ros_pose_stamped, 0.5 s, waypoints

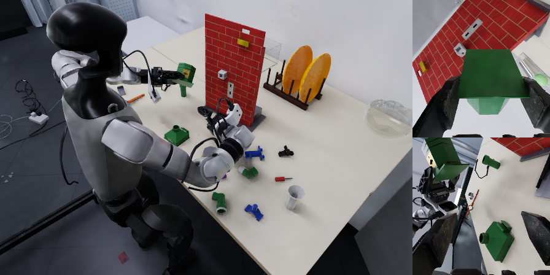R 305 -14 95, 11 97 -23, 36 -26 -90, 77. L 316 139 154, 84 -52 -15, 27 63 -73, 62. Camera -118 -534 683, 44 54 -72, 77 -64 0
right_pose: {position: {x: 0.3050, y: -0.0143, z: 0.0945}, orientation: {x: -0.777, y: -0.110, z: -0.158, w: 0.599}}
right_gripper: {position: 0.0768}
left_pose: {position: {x: 0.3160, y: 0.1386, z: 0.1539}, orientation: {x: -0.100, y: 0.751, z: -0.416, w: 0.503}}
left_gripper: {position: 0.0619}

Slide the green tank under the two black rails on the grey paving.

right_pose: {position: {x: 0.3048, y: -0.0139, z: 0.0950}, orientation: {x: -0.777, y: -0.109, z: -0.157, w: 0.600}}
right_gripper: {position: 0.0763}
left_pose: {position: {x: 0.2886, y: 0.0605, z: 0.0924}, orientation: {x: 0.158, y: 0.797, z: -0.508, w: 0.285}}
left_gripper: {position: 0.0213}
